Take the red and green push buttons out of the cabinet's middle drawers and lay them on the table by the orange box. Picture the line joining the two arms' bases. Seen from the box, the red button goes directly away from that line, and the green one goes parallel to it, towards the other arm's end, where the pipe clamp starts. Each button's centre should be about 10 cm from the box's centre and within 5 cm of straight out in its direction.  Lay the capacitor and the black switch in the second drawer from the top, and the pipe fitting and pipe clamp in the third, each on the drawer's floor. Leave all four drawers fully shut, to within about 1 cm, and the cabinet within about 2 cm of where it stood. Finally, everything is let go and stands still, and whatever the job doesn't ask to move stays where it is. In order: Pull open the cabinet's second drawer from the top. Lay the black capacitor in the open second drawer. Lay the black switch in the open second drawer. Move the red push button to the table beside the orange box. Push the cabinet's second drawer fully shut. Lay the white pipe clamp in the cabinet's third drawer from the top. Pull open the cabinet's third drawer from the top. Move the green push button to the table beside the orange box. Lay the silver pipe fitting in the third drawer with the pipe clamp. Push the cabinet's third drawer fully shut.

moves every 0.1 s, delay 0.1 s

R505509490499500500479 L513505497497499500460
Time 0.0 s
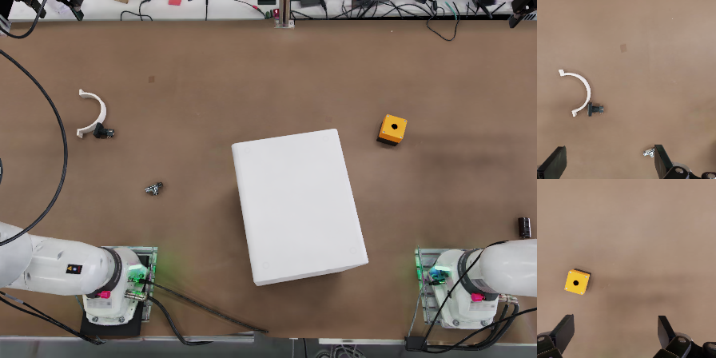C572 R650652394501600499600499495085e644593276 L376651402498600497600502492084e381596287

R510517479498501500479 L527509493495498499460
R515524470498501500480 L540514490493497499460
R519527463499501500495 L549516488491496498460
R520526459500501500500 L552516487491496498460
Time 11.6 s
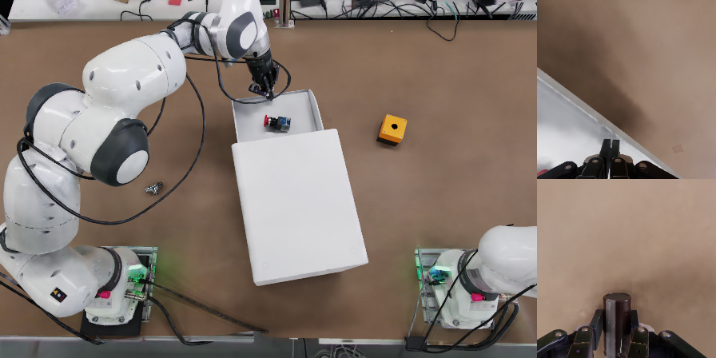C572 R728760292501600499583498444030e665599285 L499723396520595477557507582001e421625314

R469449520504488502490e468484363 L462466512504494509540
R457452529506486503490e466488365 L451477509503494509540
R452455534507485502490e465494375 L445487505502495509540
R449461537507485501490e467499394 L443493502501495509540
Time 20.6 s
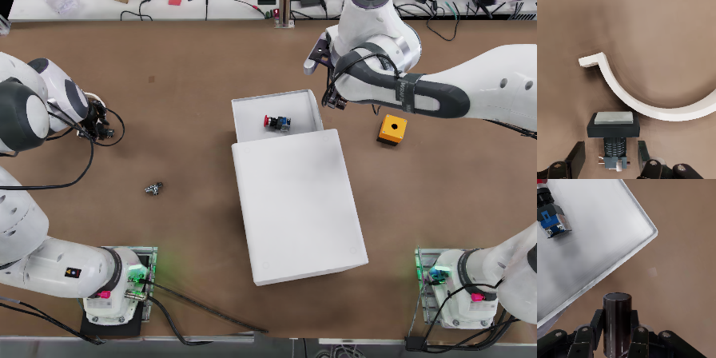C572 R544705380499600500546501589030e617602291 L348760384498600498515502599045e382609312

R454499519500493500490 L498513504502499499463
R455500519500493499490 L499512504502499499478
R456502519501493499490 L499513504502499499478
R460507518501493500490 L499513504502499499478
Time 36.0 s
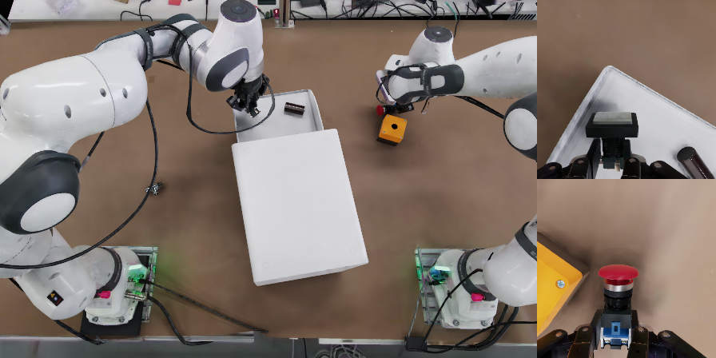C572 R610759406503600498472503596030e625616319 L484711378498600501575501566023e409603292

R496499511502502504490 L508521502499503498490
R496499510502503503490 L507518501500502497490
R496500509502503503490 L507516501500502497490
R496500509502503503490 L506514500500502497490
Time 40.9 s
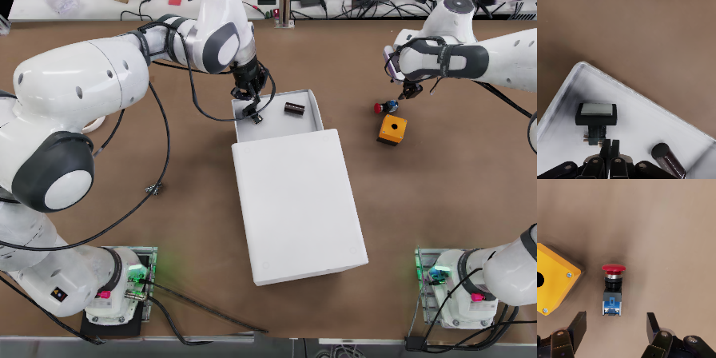C572 R607738412496600501474498596064e629609311 L489711386520597487571495570001e410608301

R510495490498500496500 L519511545481493482500
R510496490499500496500 L520510544481493482500
R510496490499500496500 L520507544481494481500
R510496490499500496500 L519509541482494481500
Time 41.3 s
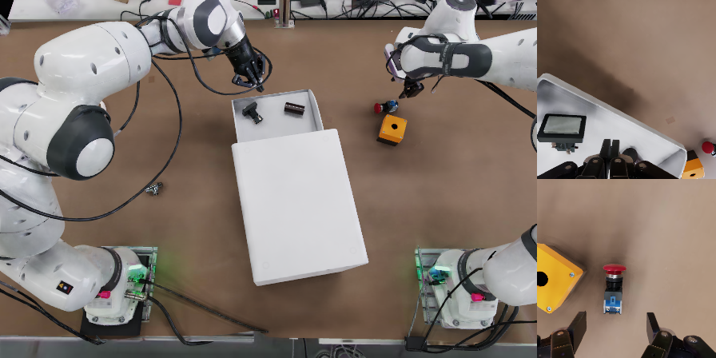C572 R607736412496600501474498596064e629609310 L492714397540588473563495577001e409618314

R510496490499500496500 L517512538482494480500
R510496490499500496500 L514519530482493480500
R508495491499500496500 L511525523481493480500
R505494492499501497500 L508529512482495481500
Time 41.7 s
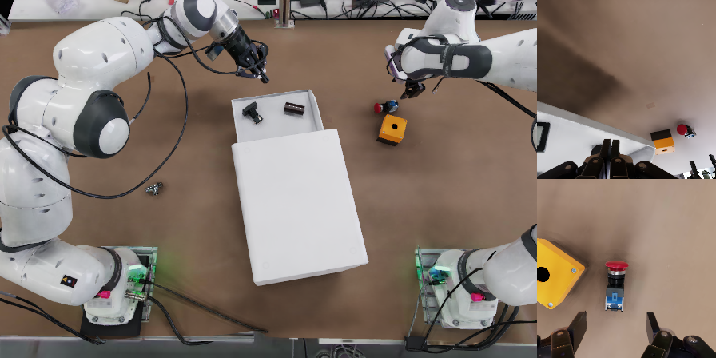C572 R608737411498600500473499596064e629608310 L496718407559572464556496583001e407632327

R501494493 L506530504483497482500
R499495495 L507519487488504487500
R499496496 L508508472492509492500
R499497496 L510497461496514496500
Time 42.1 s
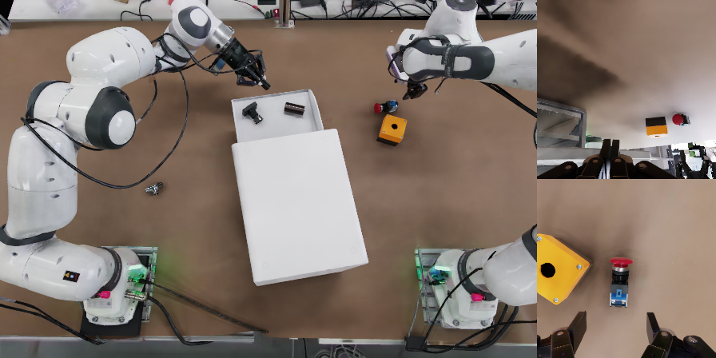C572 R609736410499600500472500596064e630608310 L497728406570556456554500584001e404643334

R499497496 L511491456498516499500
R499497496 L508492452499517501500
R499497496 L504495447499519502500
R499497497 L500498443500520504500
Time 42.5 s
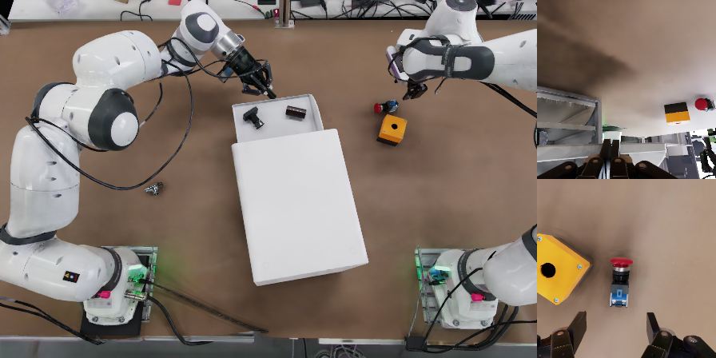C572 R609736410499600500472500596064e630608309 L502726396567551446564498577001e406644334

R499497497 L497499441500520504500
R499497498 L495500440500520505500
R500498498 L494501439500520505500
L493501439501521505500
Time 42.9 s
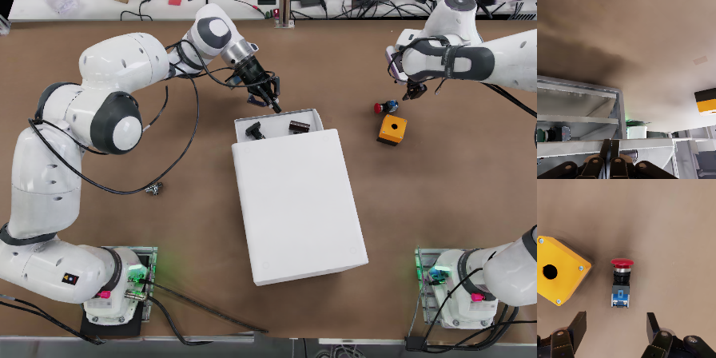C572 R609736409500600500473500596064e629608309 L506725382558550436576497565001e409642332

L492501439501521505500
L492501440501521505500
L491501441501520506500
L490501442501520506500
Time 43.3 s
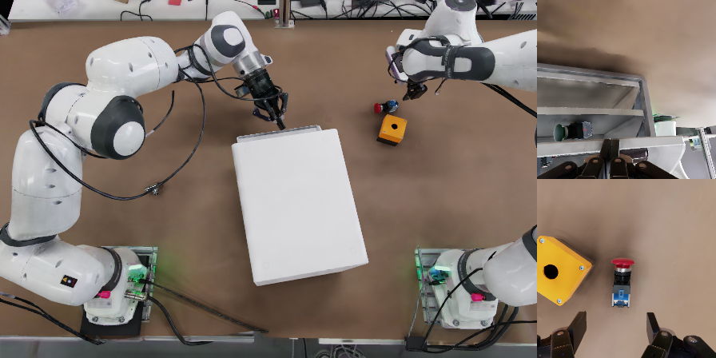C572 R609736409500600500473500596064e630607309 L509724366546551427586497551001e413640329

L490501443501520505500
L488502450501516505500
L487502458501511505500
L485502467502507505500
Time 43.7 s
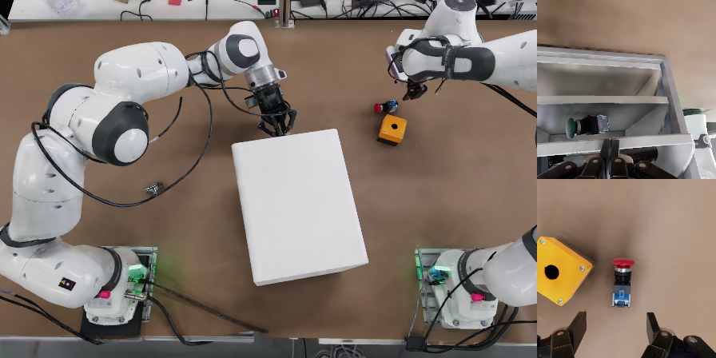C572 R609735409500600500474500596064e629607309 L512724352534550421592497538001e416638326

L484502473502505505500
L484503479503503505500
L485503482503503505500
L486504484503503505500
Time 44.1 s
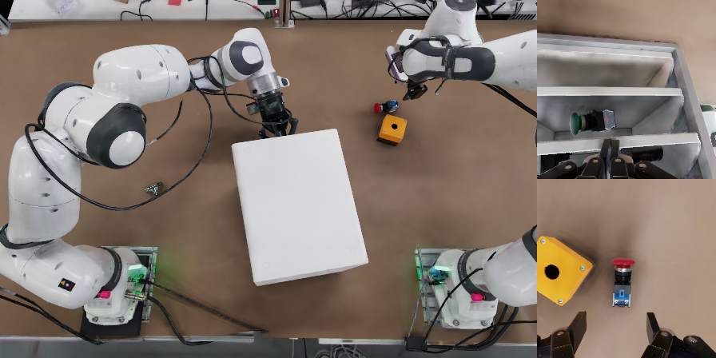C572 R609735409500600500474500596064e629607309 L512724346532550420593498535001e417635324

L488504486502503504500
L488504489502502504500
L489504491502502504500
L487505501502502504500
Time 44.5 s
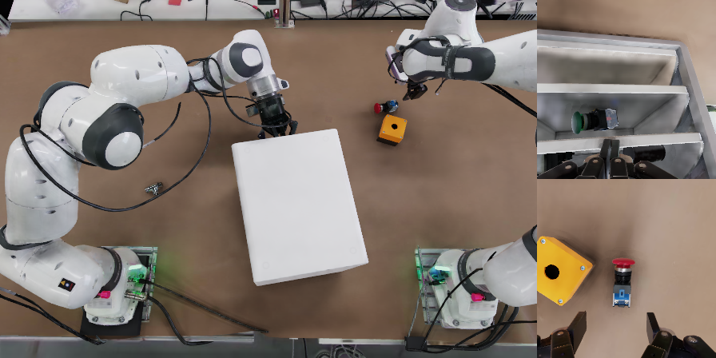C572 R609735409500600500474500596064e629607309 L511723344531551420594498535001e416633323

L486505510502502504500
L485505516502502504500
L485505517502503504500
L486508518502503504500
L487512516501504504500
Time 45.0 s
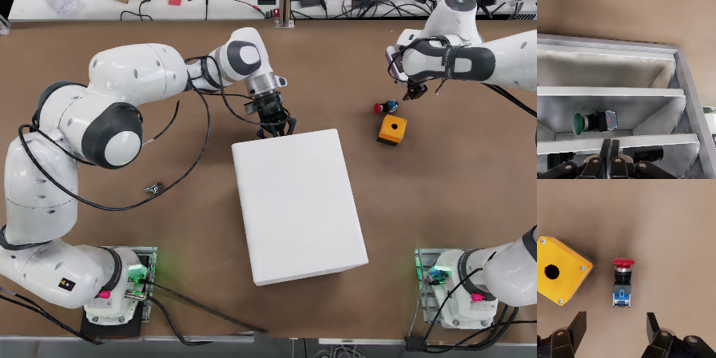C572 R609735409500600500474500596064e629607309 L510723347532552421593498536001e416633323

L488515514501504504500
L488516513500504504500
L488515513500504504500
L488514513500504504500
